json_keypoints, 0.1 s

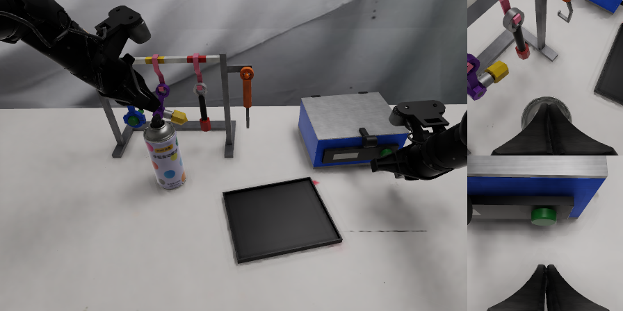R 428 -302 47, 50 4 -86, 7 -100 0, 0. L 464 147 196, 35 -45 -82, -78 -62 0, 0. Camera 16 -12 480, 73 4 -68, 1 -100 -5
{"right": {"points": [368.3, -306.6, 150.4, 427.8, -291.9, 46.6, 429.2, -311.9, 46.6]}, "left": {"points": [421.3, 201.3, 294.6, 455.9, 141.2, 196.2, 471.6, 153.7, 196.1]}}

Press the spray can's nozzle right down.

{"right": {"points": [368.3, -306.6, 150.4, 427.7, -291.8, 46.6, 429.2, -311.9, 46.6]}, "left": {"points": [420.3, 202.5, 296.5, 455.2, 142.3, 198.3, 470.9, 154.7, 198.3]}}
